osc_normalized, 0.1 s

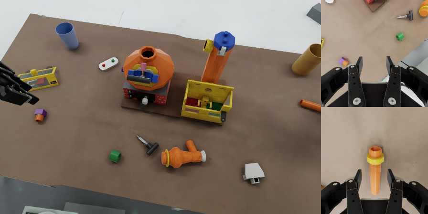R 633 -610 61, 4 22 -98, -97 22 0, 52. L 346 383 304, 12 -24 -96, -64 -76 11, 50. Camera 140 4 763, 45 8 -89, 19 -98 1

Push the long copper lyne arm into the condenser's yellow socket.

[0.000, 0.000, 0.000, 0.000, 0.000, 0.000, -0.19, 0.000, 0.001, -0.003, 0.000, 0.000, 0.000, -0.15]
